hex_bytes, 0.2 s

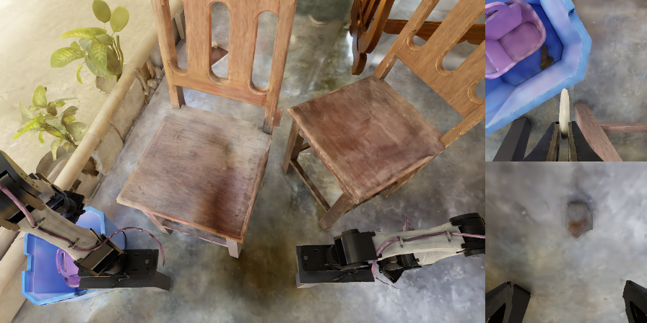R 521 1165 168, -2 100 4, 67 4 -74, 80. L -562 920 301, -20 97 16, 24 -11 97, 6. Camera 1367, 0 88 47, 100 0 0

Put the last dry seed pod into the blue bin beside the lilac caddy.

7F38509707E67DE76C1A383077489F87E771686FCE
